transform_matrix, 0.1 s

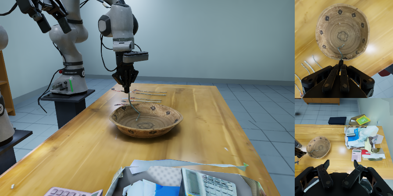R 342 -362 387, 44 -2 -90, 0 -100 2, 89. L 406 11 138, 3 -1 -100, -61 -79 -1, 5. Camera 646 -858 391, -16 94 -31, 99 17 0
right matrix: 0.898 0.005 0.440 0.342 0.014 -1.000 -0.017 -0.362 0.440 0.021 -0.898 0.387; gripper: 0.089
left matrix: 0.791 -0.611 0.035 0.406 -0.611 -0.792 -0.009 0.011 0.033 -0.014 -0.999 0.138; gripper: 0.005

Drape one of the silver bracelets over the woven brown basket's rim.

left matrix: 0.784 -0.618 0.061 0.371 -0.617 -0.786 -0.036 0.039 0.070 -0.010 -0.997 0.114; gripper: 0.000
